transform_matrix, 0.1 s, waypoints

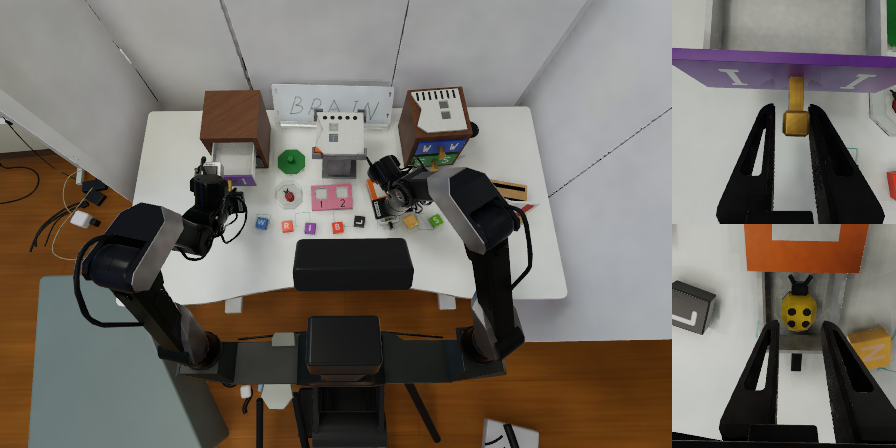R 334 -140 48, 17 4 -98, 21 -98 0, 30. L 369 276 122, 72 0 -70, 1 -100 1, 25. Camera -10 8 983, 32 0 -95, -2 -100 0
right matrix: 0.962 0.212 0.173 0.334 0.208 -0.977 0.040 -0.140 0.178 -0.003 -0.984 0.048; gripper: 0.030
left matrix: 0.697 0.011 0.717 0.369 0.011 -1.000 0.004 0.276 0.717 0.005 -0.697 0.122; gripper: 0.025

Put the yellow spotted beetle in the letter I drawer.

right matrix: 0.962 0.213 0.171 0.334 0.209 -0.977 0.042 -0.140 0.176 -0.004 -0.984 0.048
left matrix: 0.697 0.009 0.717 0.369 0.009 -1.000 0.004 0.276 0.717 0.003 -0.697 0.122; gripper: 0.026
